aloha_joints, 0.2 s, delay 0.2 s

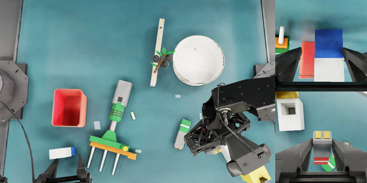R joints 15 -2 28 30 72 -113, -169 -196 140, -42 -20 -88, -43 90 0, 28. L joints -54 35 2 21 98 22, -220 215 47, 73 10 -67, -13 99 1, 63. Camera -158 7 791, 20 0 -98, 1 -100 0
[-0.941, 0.603, 0.033, 0.361, 1.704, 0.385, 0.99, 0.266, -0.029, 0.486, 0.525, 1.254, -1.978, 0.44]

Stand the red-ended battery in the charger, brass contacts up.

[-0.941, 0.603, 0.033, 0.361, 1.704, 0.385, 1.00, 0.176, -0.107, 0.633, 0.753, 1.380, -2.165, 0.23]
